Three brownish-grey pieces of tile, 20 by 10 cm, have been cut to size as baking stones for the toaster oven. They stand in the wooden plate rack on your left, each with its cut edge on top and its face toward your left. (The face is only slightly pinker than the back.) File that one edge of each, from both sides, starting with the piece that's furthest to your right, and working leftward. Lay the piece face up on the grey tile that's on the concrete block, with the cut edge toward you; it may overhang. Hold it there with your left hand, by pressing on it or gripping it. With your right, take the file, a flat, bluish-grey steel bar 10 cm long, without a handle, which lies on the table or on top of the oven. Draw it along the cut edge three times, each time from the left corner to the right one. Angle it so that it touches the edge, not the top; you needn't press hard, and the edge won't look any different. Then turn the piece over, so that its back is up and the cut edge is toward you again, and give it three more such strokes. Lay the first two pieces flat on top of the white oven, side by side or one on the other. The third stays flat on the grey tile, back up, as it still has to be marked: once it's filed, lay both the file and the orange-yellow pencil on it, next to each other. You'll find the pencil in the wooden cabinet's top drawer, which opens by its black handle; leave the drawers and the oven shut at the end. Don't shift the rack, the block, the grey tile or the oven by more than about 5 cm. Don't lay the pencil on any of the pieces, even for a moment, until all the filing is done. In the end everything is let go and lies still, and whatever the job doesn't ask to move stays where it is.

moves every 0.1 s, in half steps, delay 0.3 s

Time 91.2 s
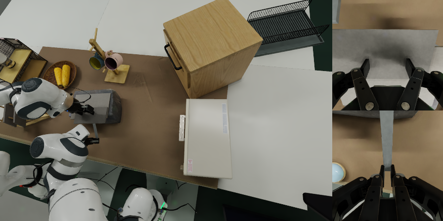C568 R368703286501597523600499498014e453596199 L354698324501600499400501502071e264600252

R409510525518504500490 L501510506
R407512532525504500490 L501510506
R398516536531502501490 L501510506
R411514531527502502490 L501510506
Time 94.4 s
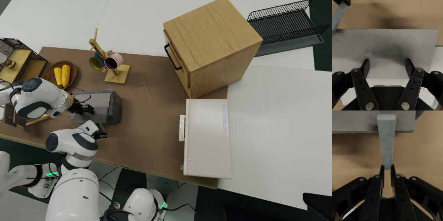C568 R377712296503596526600498496014e448596202 L354698325501600500400501502071e264600252

R534494486495498505490 L500510502
R522480470497498505490 L500510502
R516466453 L500510502
R511466458 L500510502
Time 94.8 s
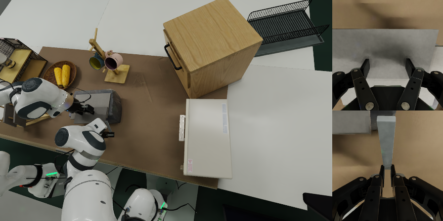C568 R387711295503598522600498496014e455597199 L354698325501600500400501502071e264600252

R507472468 L500510502
R506484480 L500510502
R506492488 L500510502
R504496493 L500510502
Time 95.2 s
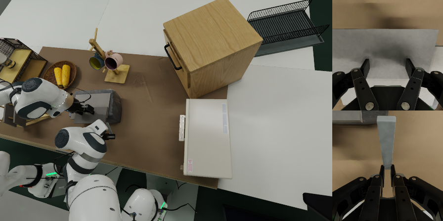C568 R389708291502598520600498496014e460598196 L354698325501600500400501502071e264600252

R503496495 L500510502
R503496495 L500510502
R503496497 L500510502
R502496500 L500510502
